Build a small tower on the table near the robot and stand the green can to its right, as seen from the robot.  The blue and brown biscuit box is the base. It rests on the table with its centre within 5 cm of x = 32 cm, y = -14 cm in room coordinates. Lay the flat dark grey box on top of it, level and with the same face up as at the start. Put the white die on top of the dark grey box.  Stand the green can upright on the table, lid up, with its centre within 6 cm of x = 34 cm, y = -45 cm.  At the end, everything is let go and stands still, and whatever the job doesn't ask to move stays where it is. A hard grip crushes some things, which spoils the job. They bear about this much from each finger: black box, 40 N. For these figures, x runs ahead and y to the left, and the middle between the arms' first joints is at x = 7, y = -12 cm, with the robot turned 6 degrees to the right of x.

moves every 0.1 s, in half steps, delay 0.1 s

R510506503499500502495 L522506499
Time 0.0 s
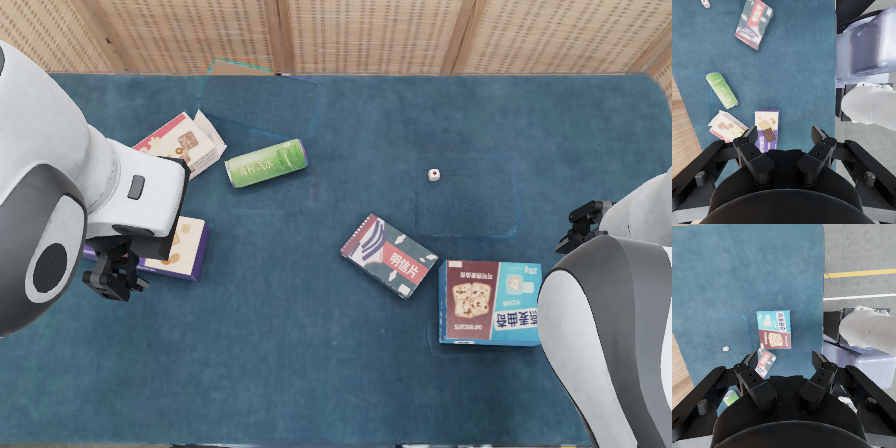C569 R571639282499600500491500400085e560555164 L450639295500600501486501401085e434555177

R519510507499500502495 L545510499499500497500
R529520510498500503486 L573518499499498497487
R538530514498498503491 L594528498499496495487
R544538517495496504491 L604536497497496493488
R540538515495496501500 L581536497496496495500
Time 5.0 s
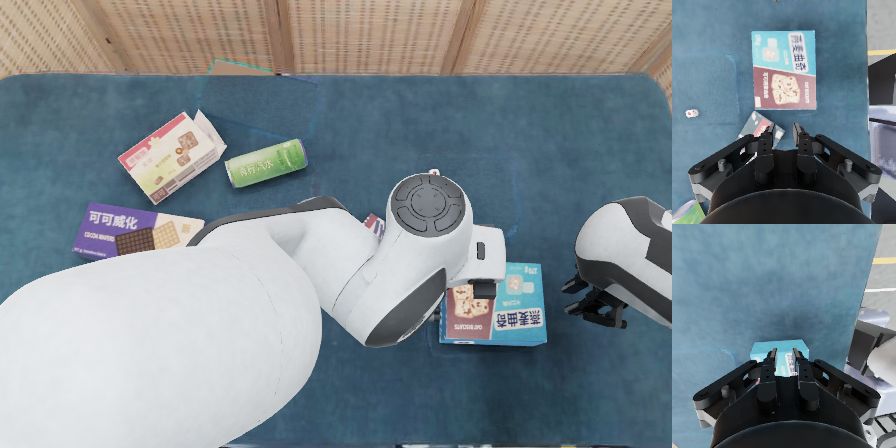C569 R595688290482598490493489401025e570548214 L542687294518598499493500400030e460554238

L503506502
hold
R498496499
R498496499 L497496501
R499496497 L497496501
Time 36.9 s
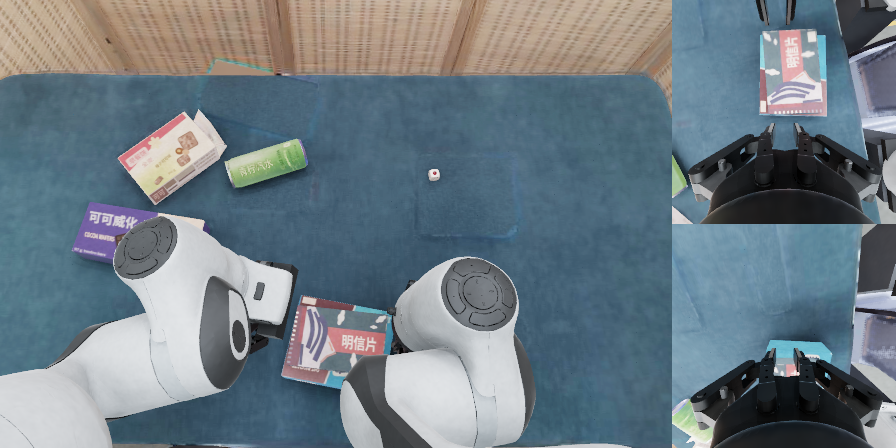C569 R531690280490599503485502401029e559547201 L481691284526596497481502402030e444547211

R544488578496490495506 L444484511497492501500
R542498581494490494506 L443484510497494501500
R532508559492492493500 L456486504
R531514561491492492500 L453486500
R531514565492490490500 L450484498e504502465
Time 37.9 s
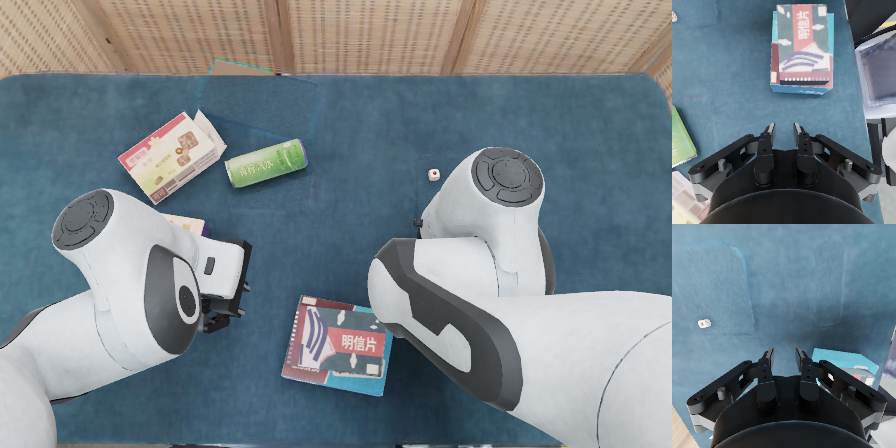C569 R539688307492600503493503400039e559549219 L467689290526596497484501401030e443547209

R530508562493492491500 L452486490
R533512566493492491500 L448486490
R532514571493490491500 L446486489
R533514581495490490500 L439486489
R530510562495492490500 L450488486
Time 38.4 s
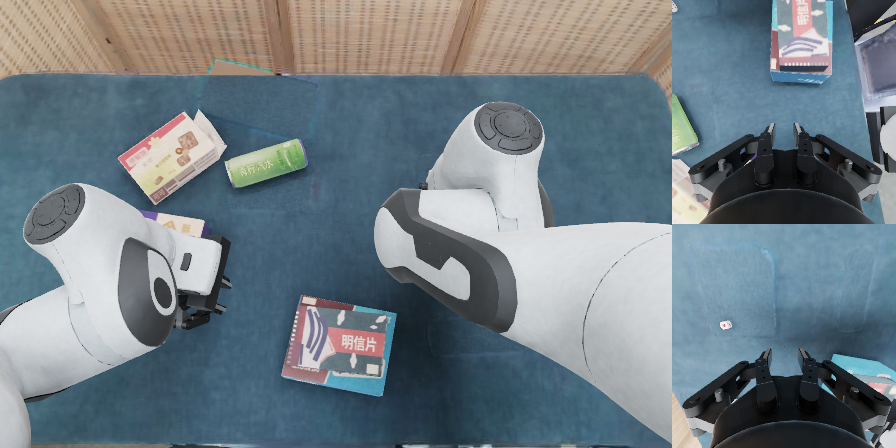C569 R542689320493600503498503400042e559552229 L460688291526597497484501401030e442547209

R530514567495492490500 L448490485
R532516571495490490500 L446490484
R533516581495490490500 L439492485499500502500
R531512565495492490500 L449490484
R532518568495492490500 L449494484
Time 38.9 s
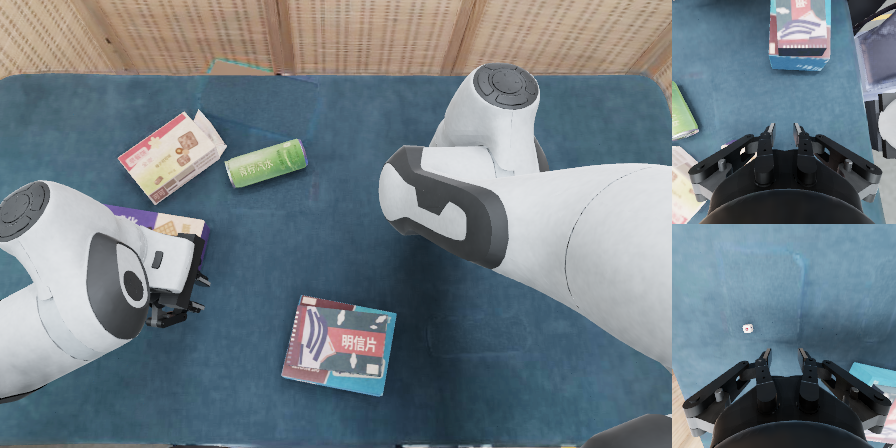C569 R545692334494600502502503400042e559558240 L451688292525597497484501401030e442547209

R531520565495492490500 L450496482
R531520565495490490500 L450498482
R529518560495492490500 L453500481
R527512544495494490500 L462500482
R525510536496494488500 L469502481
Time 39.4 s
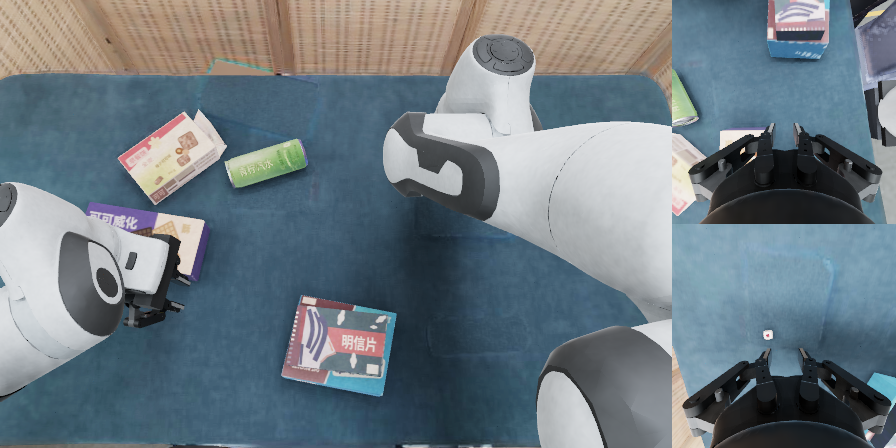C569 R548696347495600501506502400042e559564250 L443688292525597498484502401030e441547209

R523508528496494488500 L474504482
R523504523497494489500 L476506481
R523502521496494491500 L476508481
R523502516496496491500 L479508480495500501500
R523500516496496491500 L479510480493500500500
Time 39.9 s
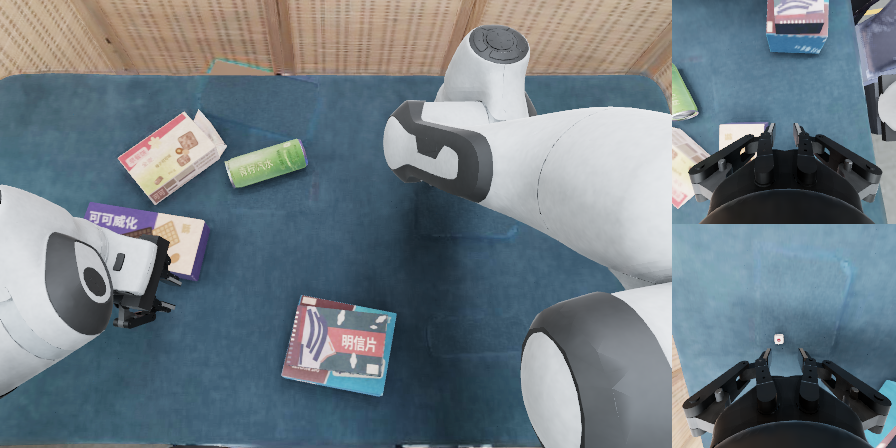C569 R549699352495600501508502400042e559568255 L440688292525597499484503401030e441547209

R523500516497496489500 L479512480493498500500
R521500515497496489500 L479512480494498499500
R520498510496496488500 L483512483
R519494504495496490500 L485510482
R519492500496496491500 L489510484
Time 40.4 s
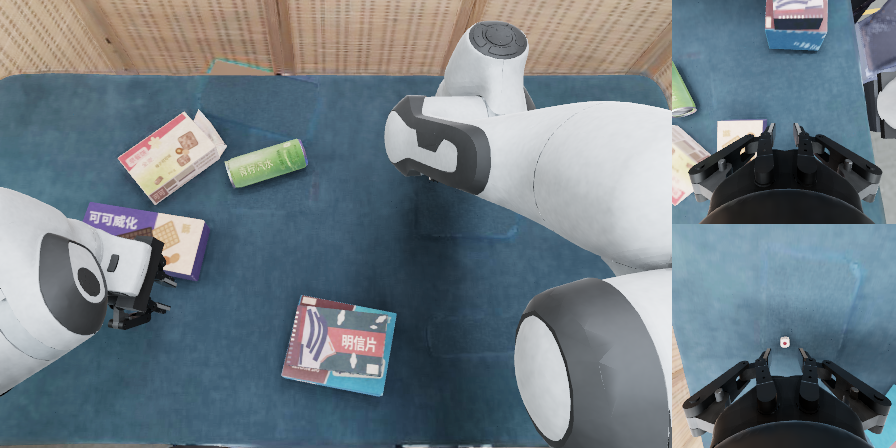C569 R549700354496600501509502400042e559570257 L438688291525597498485502401030e440547209

R519490500496496491500 L489508484
R518490497496498491500 L489508484
R518490497496498491500 L490508485
R515490498498498492500 L495506490
R510492499500500493500 L497504493
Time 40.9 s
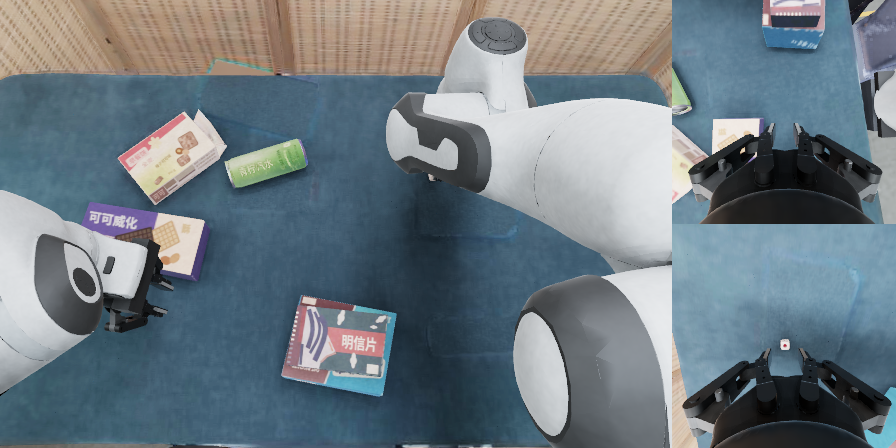C569 R551700355498600500511500401042e559571257 L437689290525597497485501401030e440547210

R502494497 L500502496
R498496496
R496496495
R496496495
R498496496
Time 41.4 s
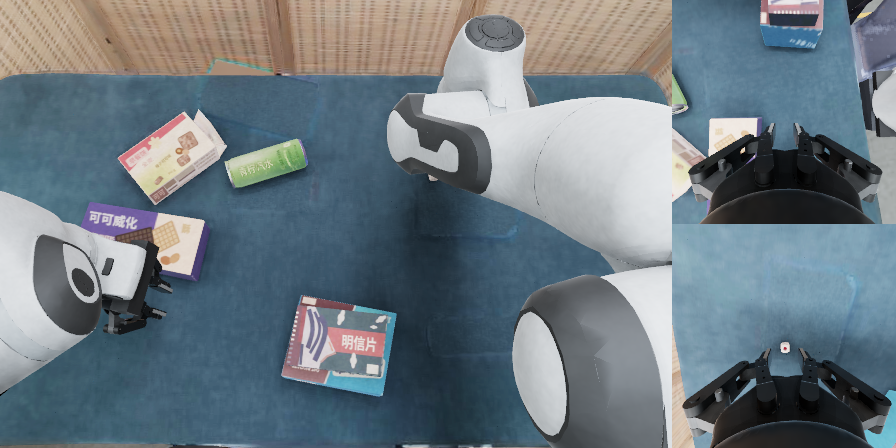C569 R552700355500600500511500401042e559570257 L437689289525597496485500401030e440547210

R500496496
R502496497
R502496497
R500496496
R500498496
R499498495
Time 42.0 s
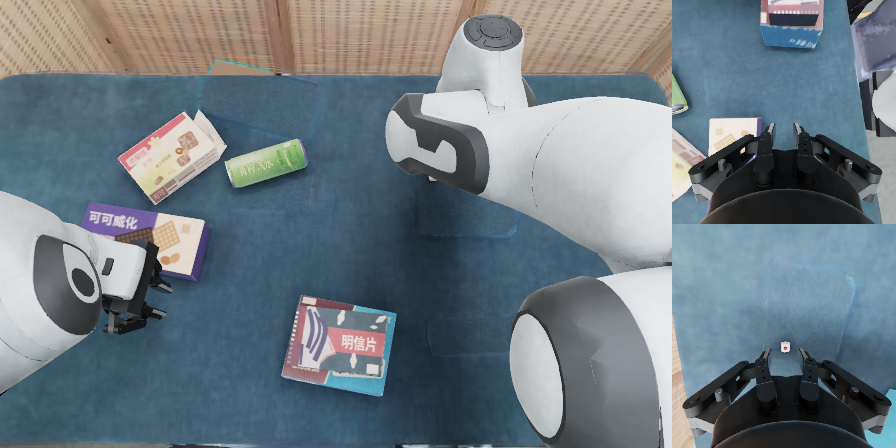C569 R552699355500600500510500401042e558570257 L437689289525597496485500401030e440547210

R499500495
R499500495
R500502496
hold
hold
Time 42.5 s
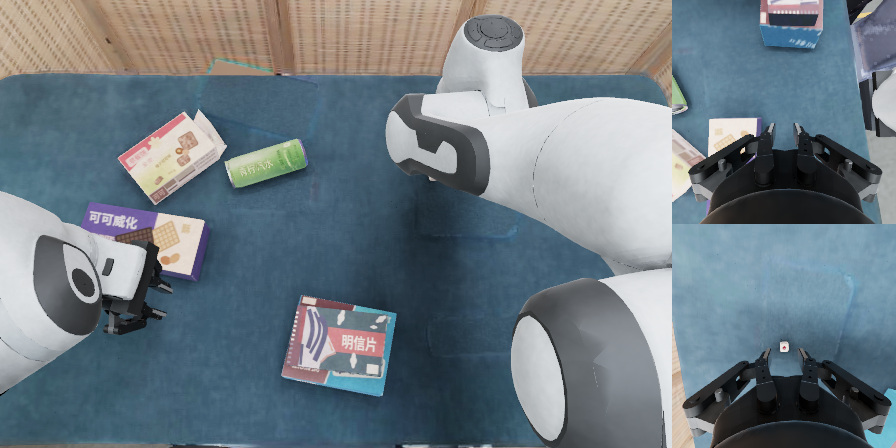C569 R552699354500600500510500401042e558570257 L437689289525597496485500401030e440547210

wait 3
R498506503
R498514503
R496528502
R495542504500498500500
R495550509
R495554513
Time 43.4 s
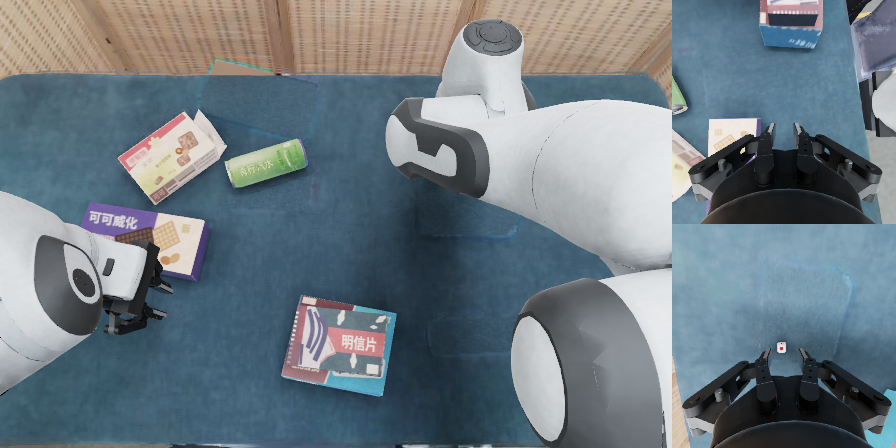C569 R552701353501600499511499401042e558570257 L437689289525597496485500401030e440547210

R495552516
R495548516
R496540519
R496534519
R495528520
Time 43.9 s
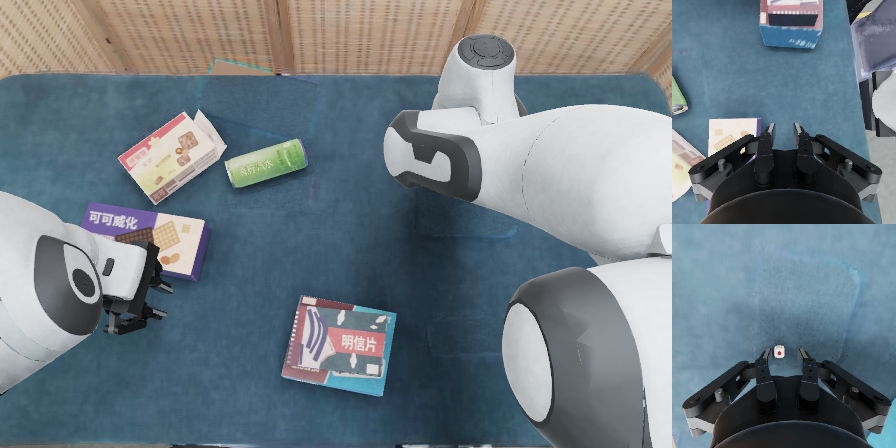C569 R552707352501600498511498401042e558573259 L437689289525597496485500401030e440547210

R495524520
R495522520503498502488
R495520520503498502488
R495520520502498501481
R497520517502498501492
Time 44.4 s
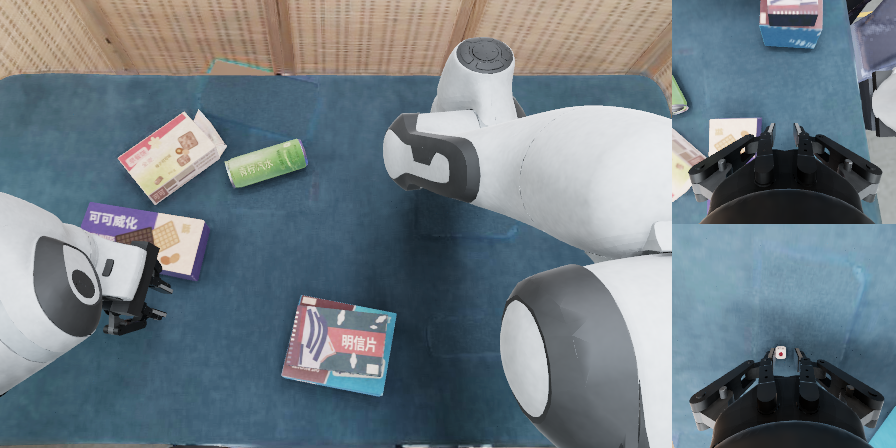C569 R551708353501600499511499401030e558573260 L437689289525597496485500401030e440547210

R498516515502498501486
R499510513502498501493
R500502507500498500494
R501498503
hold
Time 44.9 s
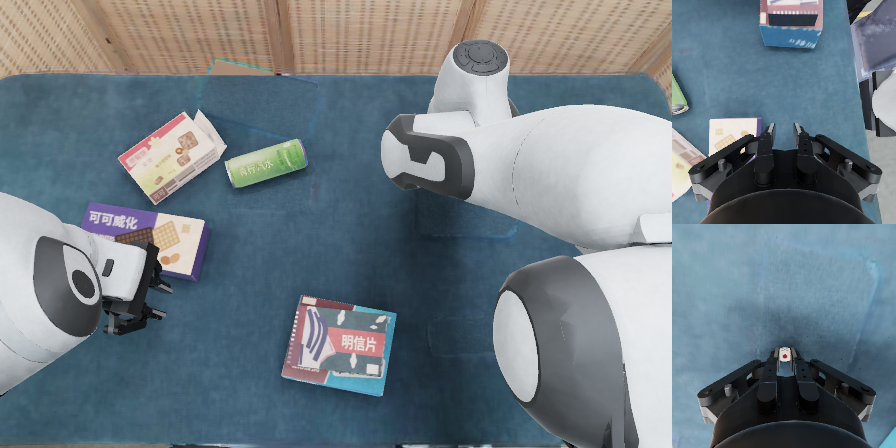C569 R551710355500600500511500401017e558576262 L437689289525597496485500401030e440547210

R502498497
R503498495
R503498495
R503498495
R503498495
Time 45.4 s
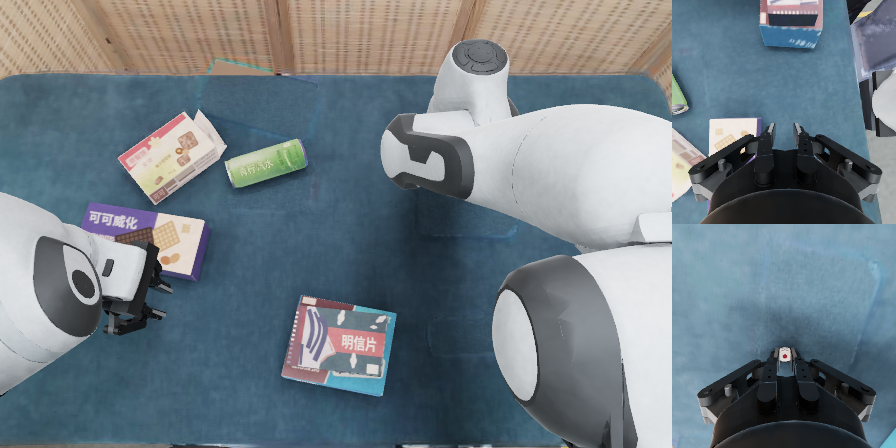C569 R551710355500600500512500401017e558576262 L437689289525597496485500401030e440547210

R503498495499500502484
R502498497499500502484
R502496497499502502484
R502496497
R500486496
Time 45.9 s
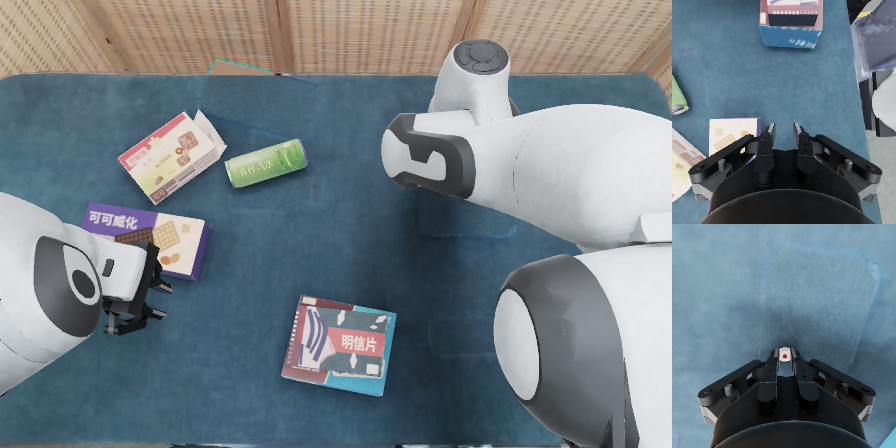C569 R551710355500600500512500401016e558576262 L437689289525597496485500401030e440547210

R498476496
R498454496
R497432498
R494426499
R494432499
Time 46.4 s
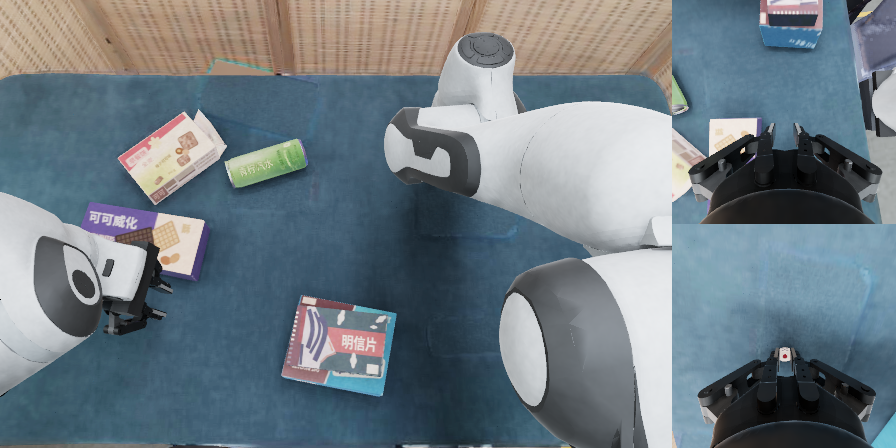C569 R552705355500600499512499401016e559574261 L437689289525597496485500401030e440547210

R493452496
R494474494
R494488494
R493494491
R493494491
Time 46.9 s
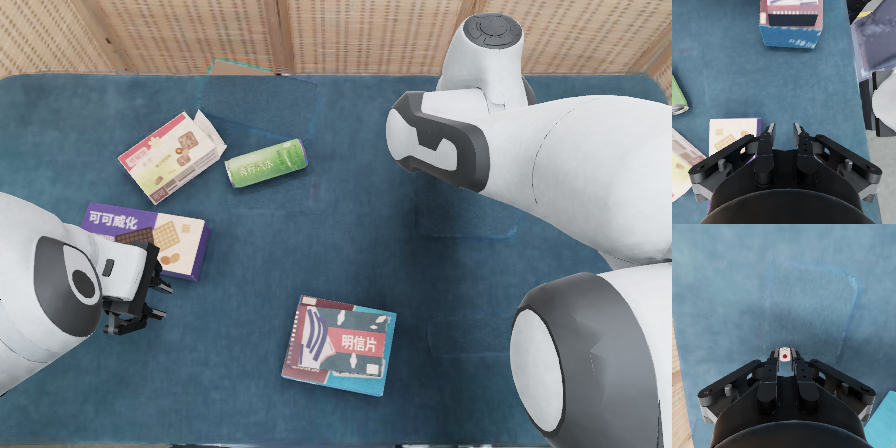C569 R552700356500600499512499401016e559571258 L437689289525597496485500401030e440547210

R492494493
R495494492
R497494493
R499494495
R498494496
R498496499
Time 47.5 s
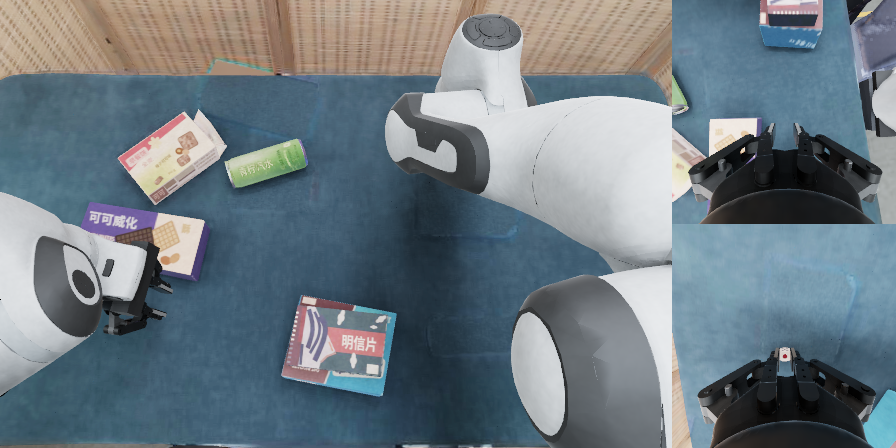C569 R551700355500600499512499401016e559571257 L437689289525597496485500401030e440547210

hold
R498502503
R498504503
R498504503
R498504503
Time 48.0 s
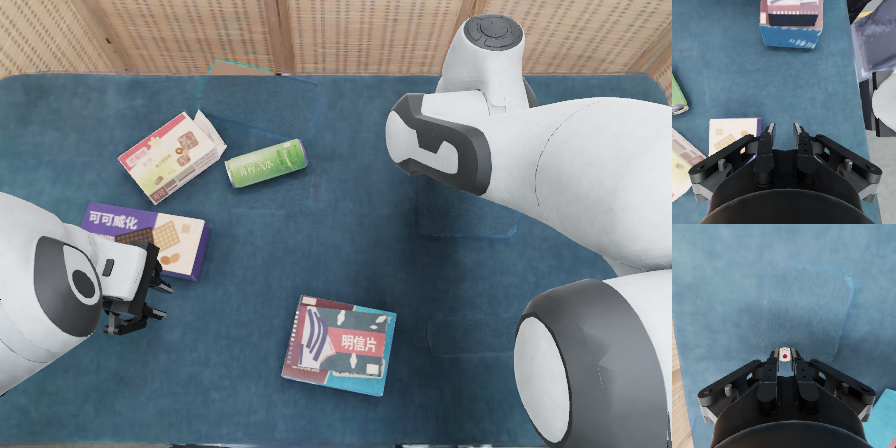C569 R551699354500600500512500401016e559570257 L437689289525597496485500401030e440547210

R498502503
R498502503
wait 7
R489492484
R478482463
R464472439
R456460418
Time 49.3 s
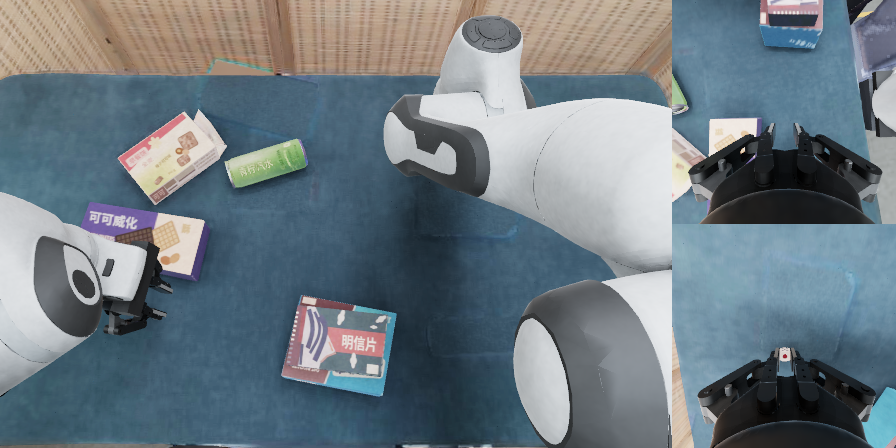C569 R549699353499600500512500401016e558568255 L437689289525597496485500401030e440547210

R453450404
R467454419
R471456417
R472460415
R465462407
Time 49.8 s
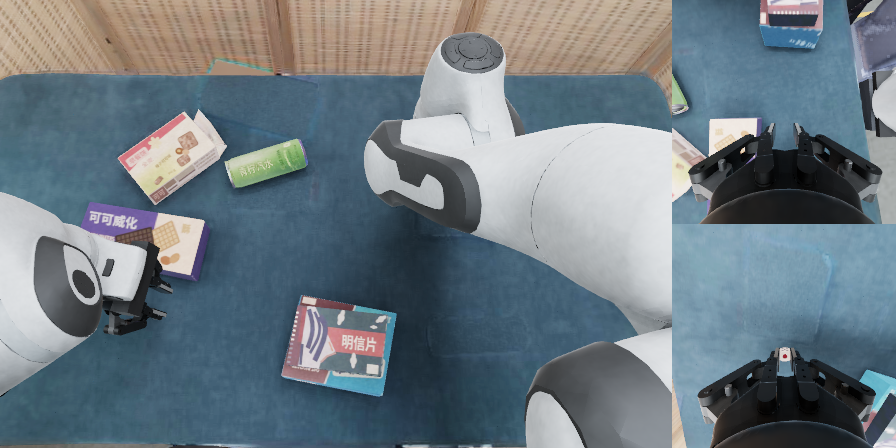C569 R541693341499600499513500401016e557562246 L437689289525597496485500401030e440547210

R474470424
R469468419
R469468416
R464468408
R473472425
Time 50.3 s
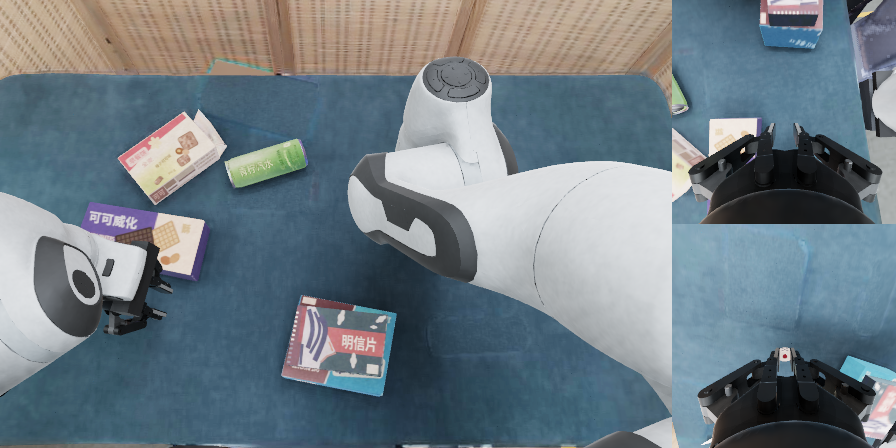C569 R535690329499600499513499401016e556556238 L437689289525597496485500401030e440547210

R471472420
R471472417
R464472408
R473476425
R470476421
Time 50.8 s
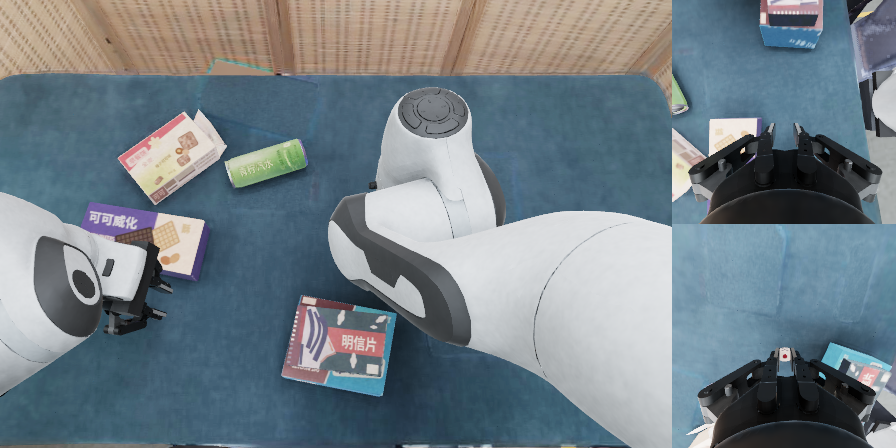C569 R527686317499600499513499401016e555552228 L437689289525597496485500401030e440547210

R469476416
R464476408
R474480424
R471480420
R471482417
